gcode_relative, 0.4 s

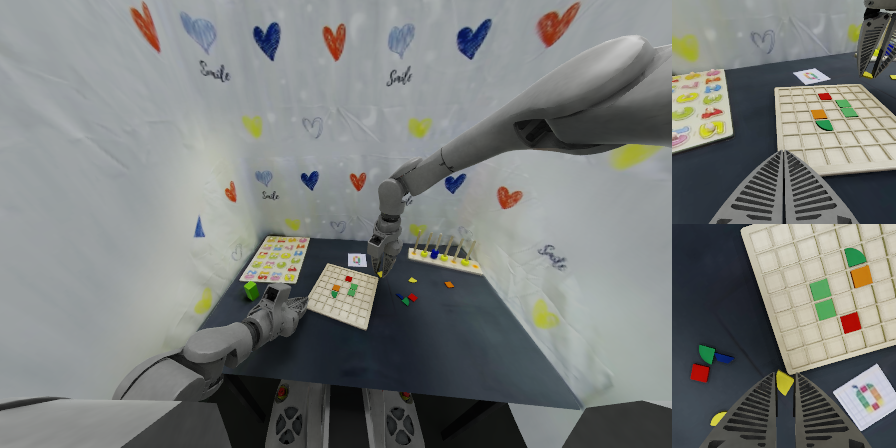R 383 -138 47, 1 -1 -100, 62 78 0, 21. L 275 132 26, 74 -34 -58, -42 -91 -1, 0. Base. Camera -116 25 582, 84 1 -54, 0 -100 0

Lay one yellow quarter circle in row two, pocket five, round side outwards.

T1 G91 G1 X-5.3 Y60.2 Z-0.2 A-0.2 B0.1 C30.8 S17.5
